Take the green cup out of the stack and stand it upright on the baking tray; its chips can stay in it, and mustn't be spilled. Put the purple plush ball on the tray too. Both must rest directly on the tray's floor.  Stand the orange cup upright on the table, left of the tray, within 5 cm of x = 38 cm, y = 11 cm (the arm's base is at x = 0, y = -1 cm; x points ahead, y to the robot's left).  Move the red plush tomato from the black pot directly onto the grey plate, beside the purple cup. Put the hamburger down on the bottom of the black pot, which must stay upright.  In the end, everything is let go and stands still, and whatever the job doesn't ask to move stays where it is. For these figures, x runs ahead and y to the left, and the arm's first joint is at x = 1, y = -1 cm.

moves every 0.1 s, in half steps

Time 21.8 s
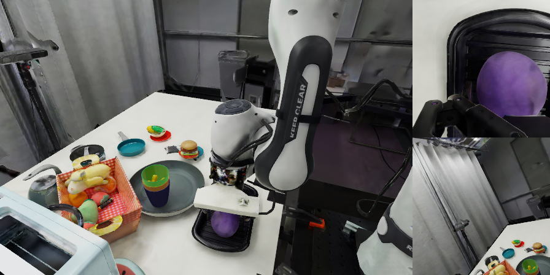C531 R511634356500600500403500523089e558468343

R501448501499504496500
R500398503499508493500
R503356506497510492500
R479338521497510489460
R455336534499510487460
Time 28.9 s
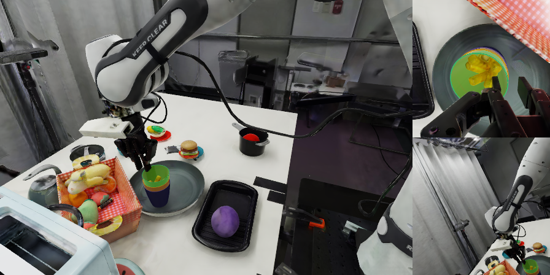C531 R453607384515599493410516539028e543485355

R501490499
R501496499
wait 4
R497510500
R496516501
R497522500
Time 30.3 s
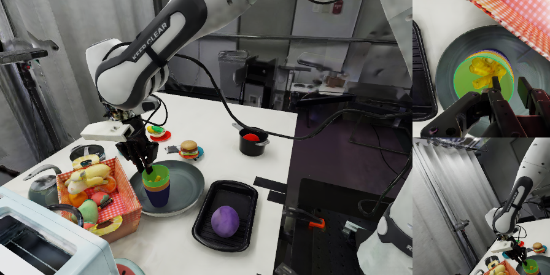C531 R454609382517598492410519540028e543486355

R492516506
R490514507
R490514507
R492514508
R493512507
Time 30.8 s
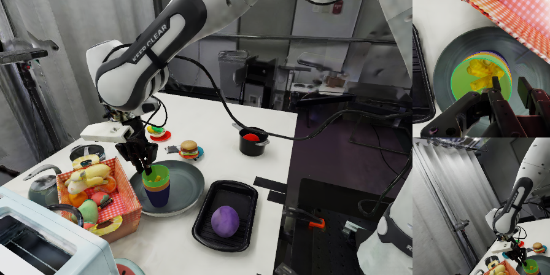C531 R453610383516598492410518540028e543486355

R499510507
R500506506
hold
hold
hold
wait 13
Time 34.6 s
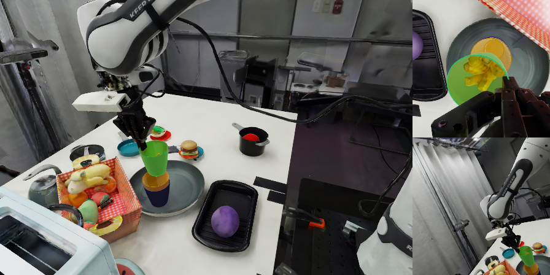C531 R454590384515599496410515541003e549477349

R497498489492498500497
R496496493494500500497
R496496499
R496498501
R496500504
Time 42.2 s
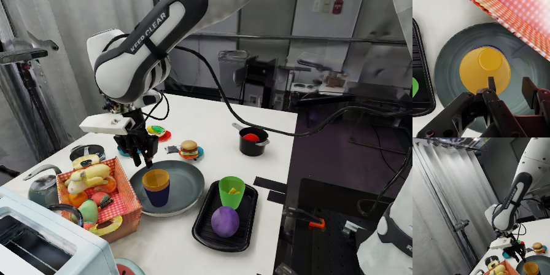C531 R453605384514599494409515539038e544482351

R493512499
R494510500
R496506499
hold
hold
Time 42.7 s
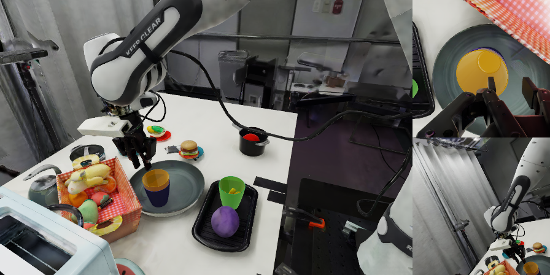C531 R452606384515599493410517540038e542485352

R503496500
R503496500
R504498499
R503498497
R503498497
R503498497
R503498497
R503498497
R503498497
R503498497
R503498497
R503498497
R503498497
R503498497
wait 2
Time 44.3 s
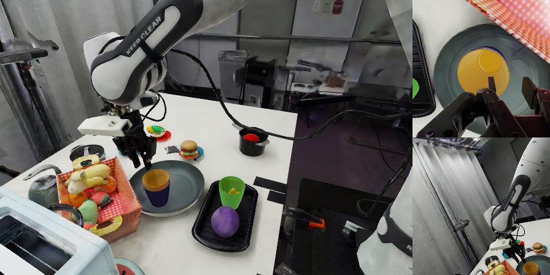C531 R453606384516599493410517540038e542484352

hold
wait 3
R494516503
R492532506
R494544506
R493554507
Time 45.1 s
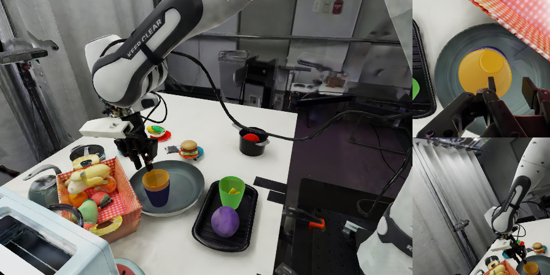C531 R454608384516598493410518540038e542485352

R493556504
R494554503
R492540503
R490528504
R489516506
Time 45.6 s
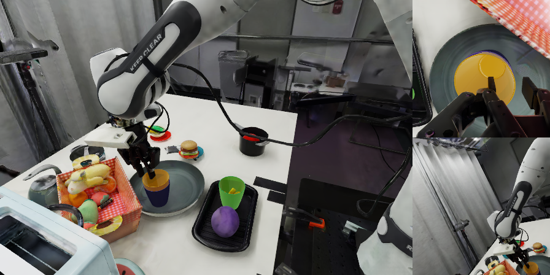C531 R454614383516598492410518540038e540487353

R489512506
R489512506
R492512506
R493510504
R494506506
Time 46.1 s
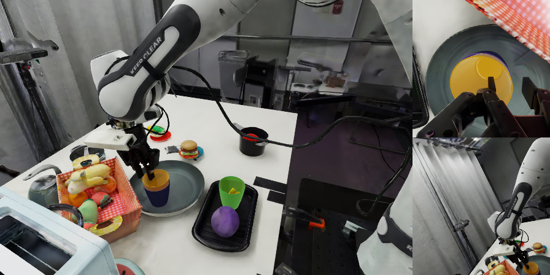C531 R453616383515599492410517540038e540488353

R496502504
R496498504
R496498504
R499498504
hold
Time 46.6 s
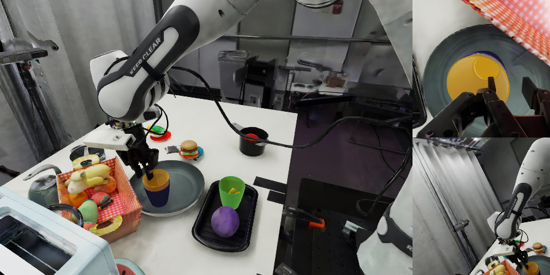C531 R453616384515599493410516540038e539488353

hold
hold
hold
R503500500501500499462
R501500499500500500462
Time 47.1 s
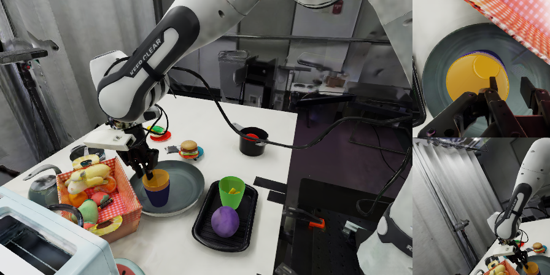C531 R453616384515599493410516539029e539488353

R501500499500500500466
R501500499500500500477
R501500499500500500487
hold
R506486497
R507472496
R508446494
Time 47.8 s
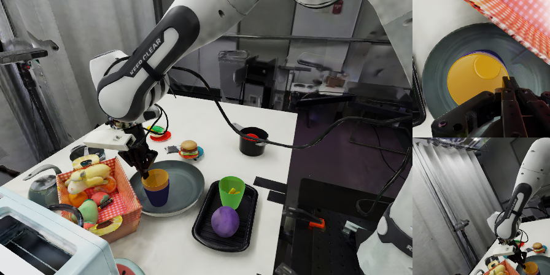C531 R453615384515599494410516539003e540488353

R510420493
R511396492
R511384489
R511396486
R508414483
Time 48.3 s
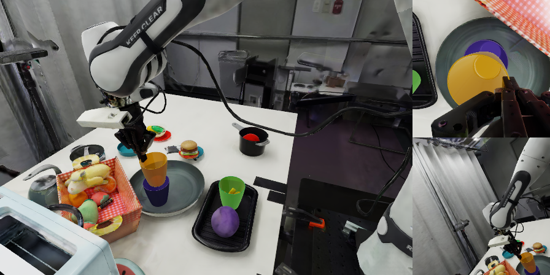C531 R453599386515599496410515540003e544482350

R507446482494500500497
R507470482492500500497
R506486480492500500497
R506492483492500500497
R504492484492500500497
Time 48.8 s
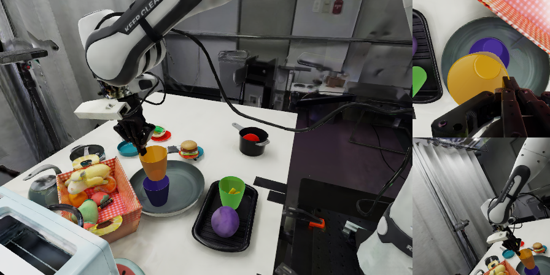C531 R453595385516599496410516540003e545479348

R503492483493500501497
R501492487493498501497
R503492492
R504492496
R504494499
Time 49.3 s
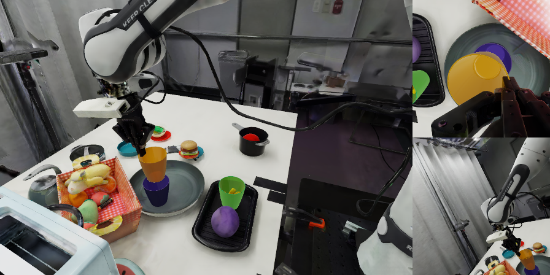C531 R453594383515599493410517539003e545479348

hold
hold
R503504500
R503504500
hold
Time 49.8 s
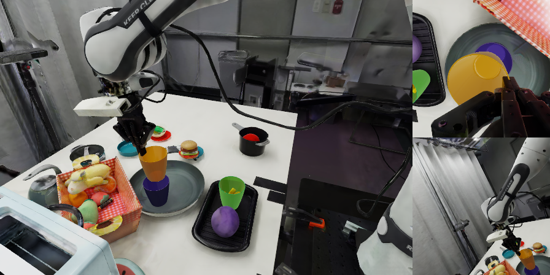C531 R454594384515599493410517539003e546479348

hold
hold
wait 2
R508500480501496501497
R521500459501492501497
R541500422501482501497
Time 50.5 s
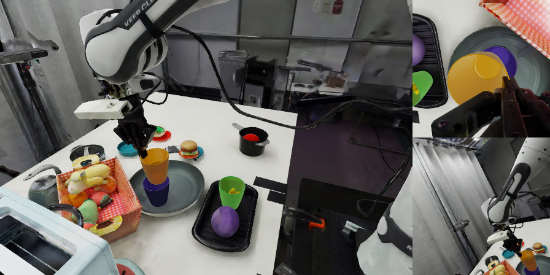C531 R455595380516598493409518537003e547477347

R558498394501476501497
R574500376503470503497
R582502367504468504497
R586510366504468504497
R586514366504468504497
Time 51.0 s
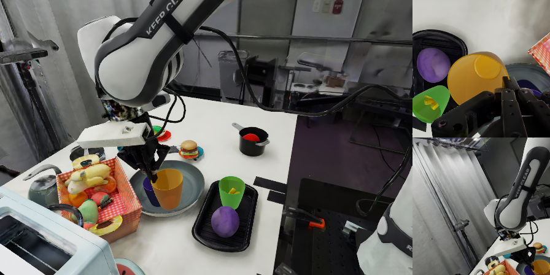C531 R467597356518598495404519519003e555468337

R585520370504468504497
R581522371503468506497
R576528376501470504497
R572532380501470504497
R557552404503474506497
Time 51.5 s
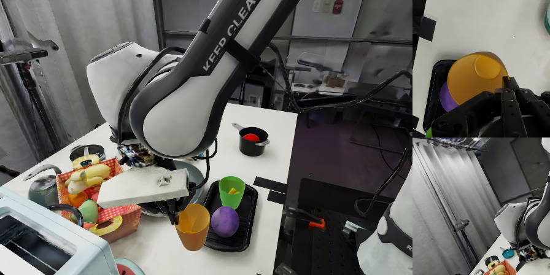C531 R483603331519598499402519500003e561463328

R542572424501480507497
R523584458503488506497
R506590483501494504497
R490578496
R482566501
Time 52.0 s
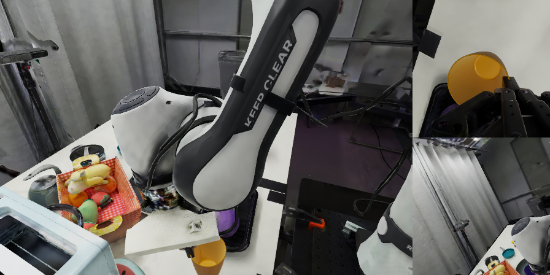C531 R490616323518598500402518492003e558464327

R477544503
R476524501
R472512500504500504497
R470506501507500504497
R472506503506500503497
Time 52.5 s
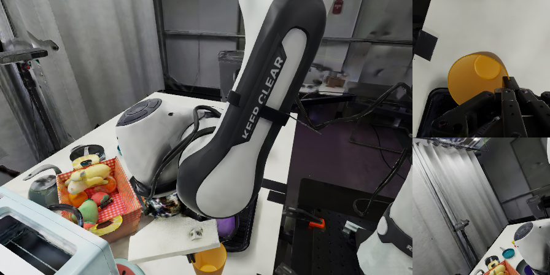C531 R490620323518598500402518492003e555466329

R475506503504500504497
R479506501
R484506501
R493506501
R497504500
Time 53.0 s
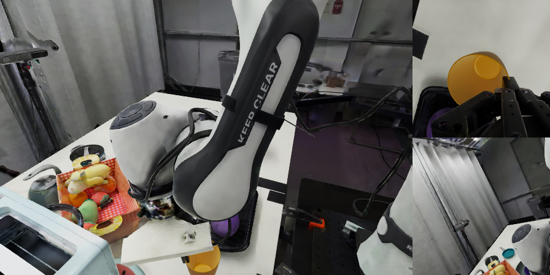C531 R487621323516599501402516493003e553467329

hold
hold
hold
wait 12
R503496500500500500525
R503498500501500499525
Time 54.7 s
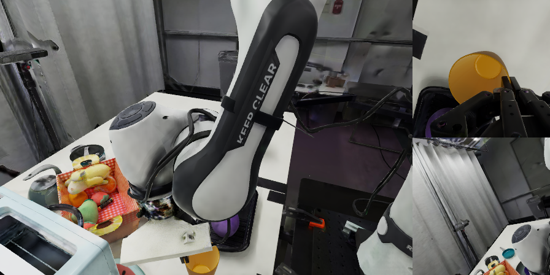C531 R486621324516599501402516493010e553467329

R503498500501500499522
R504498499501500499512
R506472500
R507446501500500500500
R516402516500500503500
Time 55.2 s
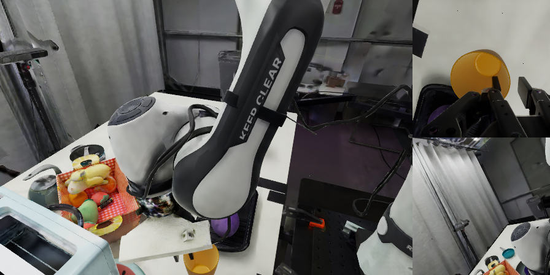C531 R486617324515599502401515493028e556466328

R527366527499498504500
R549384578
R571418622497496506500
R588460653497498506540
R593490667496498504540
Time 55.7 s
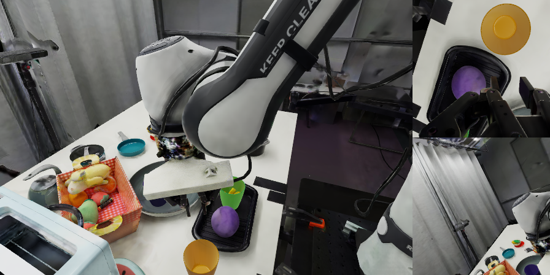C531 R495601342512599503401512492036e574458322

R588504667494498506537
R578510663494496508527
R574510661494496508517
R571508661496496510507
R568508664496496510500
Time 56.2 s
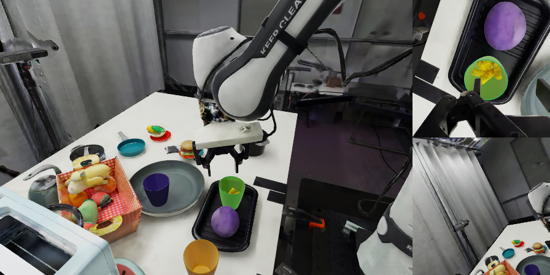C531 R511601374509600502401509492069e579457326

R568508667497494508500
R566512668497494508500
R562516673496494507500
R559518675496496507500
R558522680494496508500
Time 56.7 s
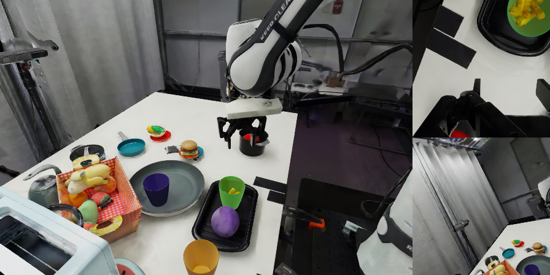C531 R526601404505600502401505491069e580458334

R555528680496496507500
R554532678496496507500
R551542667497496506500
R548550658496496504500
R544558646496496504500
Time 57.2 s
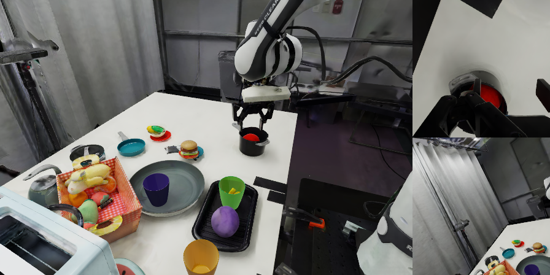C531 R539603432501600502401501490069e577464348

R540562636494498503500
R531560616494498503500
R524556598494498503500
R513544566494498503500
R504532541494496500500
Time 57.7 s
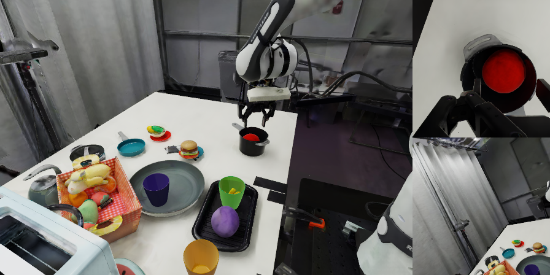C531 R545610449501600502400501490069e574471361

R497520523494496500500
R497514514494498503500
R499512510494498503500
R499512507494498503500
R500512508
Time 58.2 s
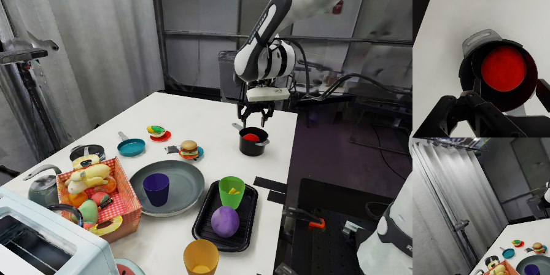C531 R544611451500600501401500489069e573472363

R501510507
R503508506
R500504503
hold
R497498497
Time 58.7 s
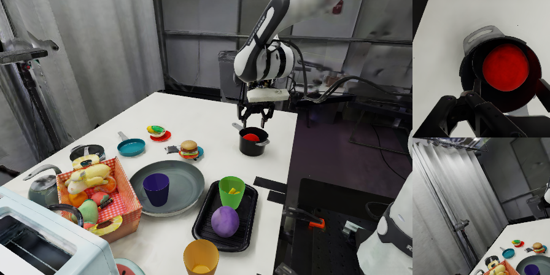C531 R545613452500600500401500489069e573474364

R497496497
R499496496
R499496496
R500496497
R500496497
R500496497
R500496497
R500496497
R503496497
R503498497
R501500496
R501500496
R501500496
hold
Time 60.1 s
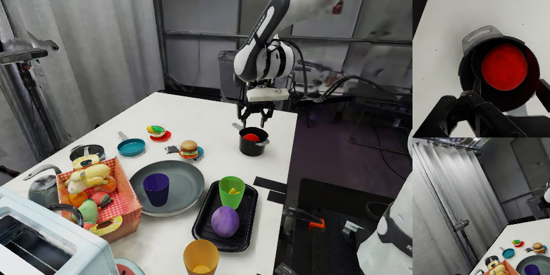C531 R545612452500600500401500489069e573473364

hold
hold
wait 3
R499522504
R499544507
R499566510
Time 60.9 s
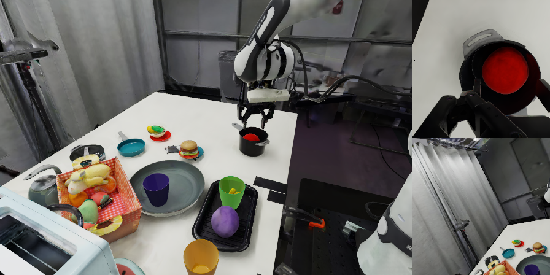C531 R545614451500600499401500489069e573474365

R496582516
R496588521
R496588524
R496574527
R496560527
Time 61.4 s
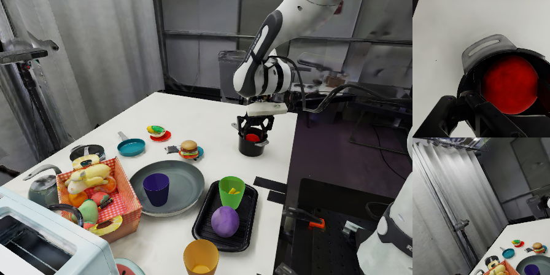C531 R546626450500600498400500490069e570479370

R494542525504496501460
R494528525504496501460
R493520524504496501460
R496520521503496500460
R496520521503496500460
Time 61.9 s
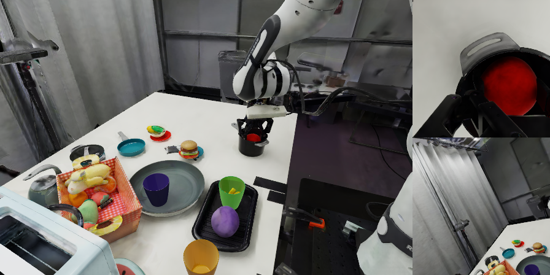C531 R545628450500600498400500490061e570481372

R496520521503496500460
R501504513
R508486500
R513450493
R514418489
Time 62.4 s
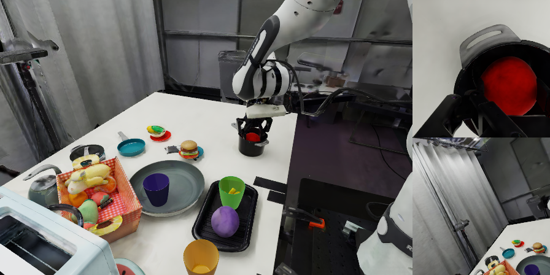C531 R545627453500600500401500489061e570481371

R516382487
R516356479
R516364473
R516384470
R516424467
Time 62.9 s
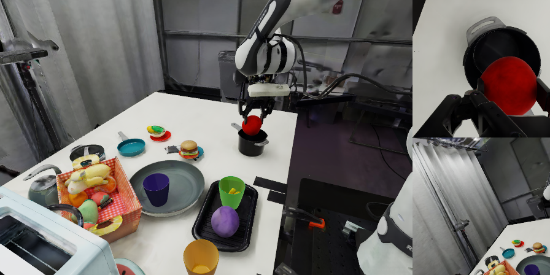C531 R545608454497600501401497489061e574473363

R518458467499498493490
R518480470499498493490
R518488473499498493490
R517486477499500493490
R516484479499500493490
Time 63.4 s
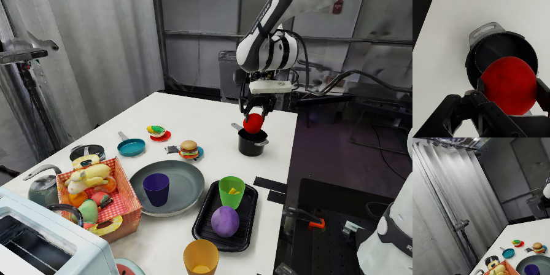C531 R546606453498600500401498489061e575471361

R513484482
R507486484
R504490490
R501496496
hold
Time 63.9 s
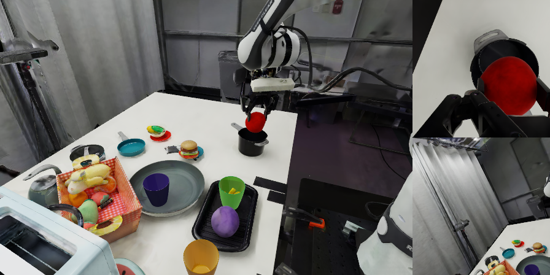C531 R547603450500600500401500489061e575469358

R500504503
R500504503
R499504504
R499504504
R499504504
R499504504
R499504504
R499504504
R499504504
R499502504
R497500506
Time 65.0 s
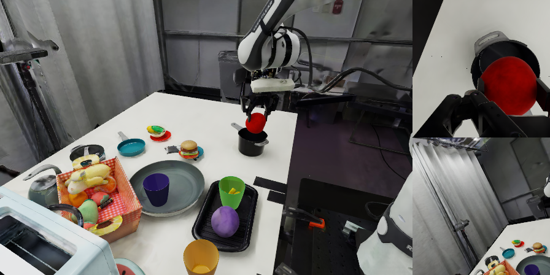C531 R547604450500600500401500489061e575469359

R497500506
R499500504
hold
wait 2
R479496487
R460490475
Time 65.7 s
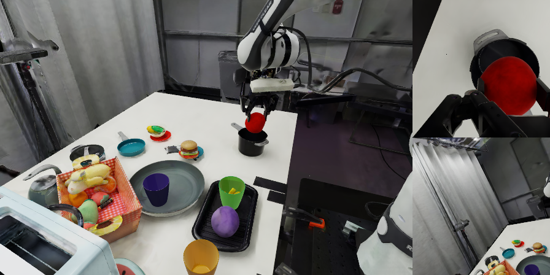C531 R546604450500600500401500489061e575469359

R426488452
R401484432
R384484415
R381486404
R385490400
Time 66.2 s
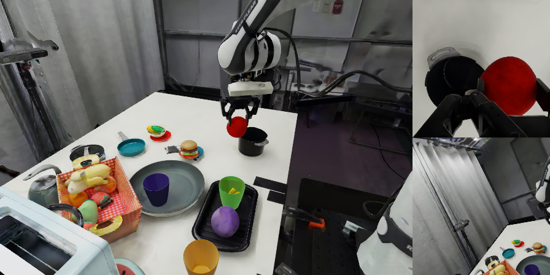C531 R525604440500600499401500489061e570469355

R390492401
R393496404
R393496407
R391498408
R390500409
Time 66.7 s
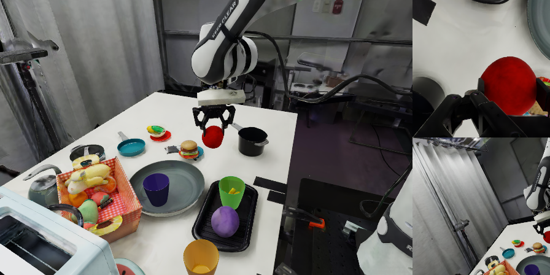C531 R502604422501600499401500489061e564469350

R387502412
R383504419
R381514424
R383524428
R401554441
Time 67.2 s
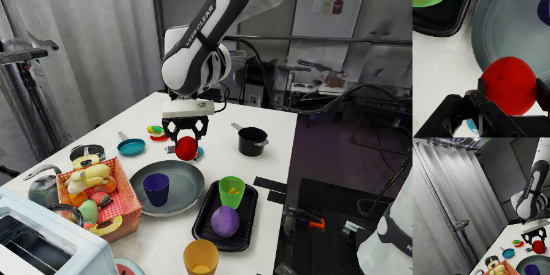C531 R480605406500600500401500489061e556471347

R418580452
R446600475
R466610492
R480594503
R487572507
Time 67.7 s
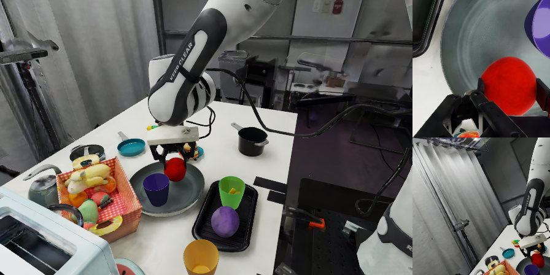C531 R473622400501600499401501489061e546480350

R489538506
R490514507
R492500506
R493496504
R496496501
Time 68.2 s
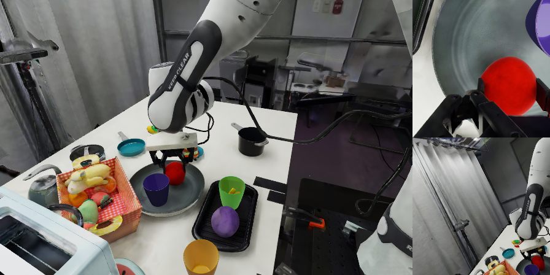C531 R472625401501600499401501489060e544483352

hold
hold
hold
hold
R503500497
